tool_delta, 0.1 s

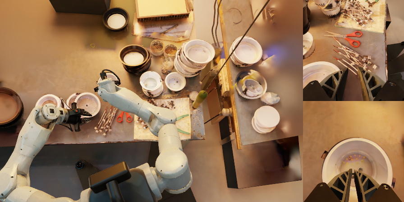R -258 1329 523, -18 87 46, 94 3 33, 4. L -327 1249 309, 60 79 13, 22 0 -98, 18. Camera 1377, 0 95 31, 100 0 0

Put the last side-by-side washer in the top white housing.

R500497509500500500496 L500500500500500500501
